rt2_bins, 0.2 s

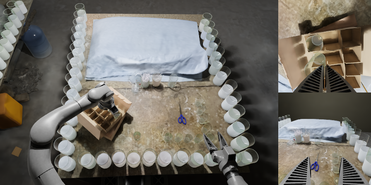R 390 -453 266, 91 9 -40, 10 -100 1, 77. L 604 174 195, 19 10 -98, -65 76 -4, 4. Camera 76 -12 1361, 48 -2 -88, -2 -100 1

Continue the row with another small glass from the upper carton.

0 128 128 128 128 128 128 88 124 120 156 127 129 118 255
